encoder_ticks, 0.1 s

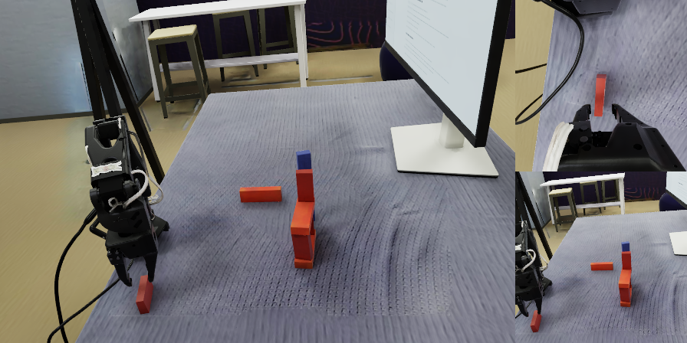R joints 63 -17 37 71 -92, 63 -138 53, 0 0 -100, 93 37 0, 25. Camera 385 -541 483, -23 84 -50, 97 20 -12
2769,1850,2470,2851,1002,25

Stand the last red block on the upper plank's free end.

2770,1850,2469,2851,1002,25
